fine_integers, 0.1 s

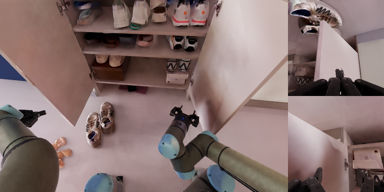R 315 -188 133, 76 -52 -40, 56 83 0, 66. L 335 586 170, 66 -58 -47, 66 75 0, 0. Camera -66 53 746, 63 -1 -78, -6 -100 -3
31469,-18799,13301,5853,19101,-3891,6610,33498,58592,16953,7336,19540,-4452,36

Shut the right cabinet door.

24990,-20937,15840,6320,18910,-4238,8190,33502,58592,16931,7320,19533,-4473,0
